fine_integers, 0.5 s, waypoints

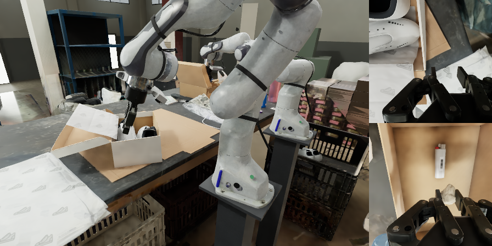R 746 -594 108, 8 13 -99, 14 98 15, 28. L 353 501 198, 20 28 -94, -80 59 0, 42. Camera -290 937 540, 58 -71 -39, -77 -64 1
74562,-59416,10758,2301,30519,2167,2781,35266,50075,19823,-12711,25176,2233,4227

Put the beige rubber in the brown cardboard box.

76227,-58735,5048,2017,30149,2556,31,35284,50092,19840,-12691,25190,2230,4162
